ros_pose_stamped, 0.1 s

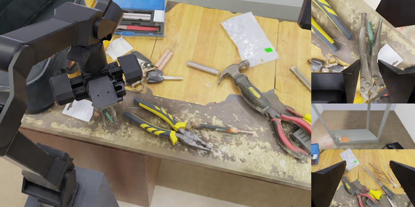R 354 -229 287, 77 -1 -64, -1 -100 0, 86. L 230 207 49, 0 0 -100, -56 83 0, 32. Camera -118 -2 717, 47 11 -88, 23 -97 0
right_pose: {position: {x: 0.3538, y: -0.2291, z: 0.2872}, orientation: {x: 0.906, y: -0.001, z: 0.423, w: 0.003}}
right_gripper: {position: 0.0860}
left_pose: {position: {x: 0.2302, y: 0.2071, z: 0.0493}, orientation: {x: -0.293, y: 0.956, z: 0.002, w: 0.002}}
left_gripper: {position: 0.0324}

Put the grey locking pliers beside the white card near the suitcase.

right_pose: {position: {x: 0.3538, y: -0.2291, z: 0.2870}, orientation: {x: 0.906, y: -0.002, z: 0.423, w: 0.003}}
left_pose: {position: {x: 0.2301, y: 0.2079, z: 0.0438}, orientation: {x: -0.292, y: 0.956, z: 0.005, w: 0.003}}
left_gripper: {position: 0.0000}
